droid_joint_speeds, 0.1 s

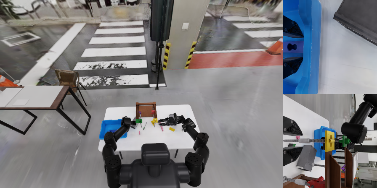R joints -50 -40 72 -51 -54 -27 72, 492 -128 203, 1 96 -27, 100 -1 0, 24. L joints -53 26 -75 -59 -36 42 -76, 508 315 23, -3 34 -94, -100 -8 0, 41. Camera -84 47 1376, 65 1 -76, -2 -100 -3

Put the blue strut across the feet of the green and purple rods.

[0.00, 0.00, 0.00, 0.00, 0.00, 0.00, 0.00, 0.76, 0.00, -0.07, -0.03, 0.04, -0.01, 0.02, 0.00, 0.59]
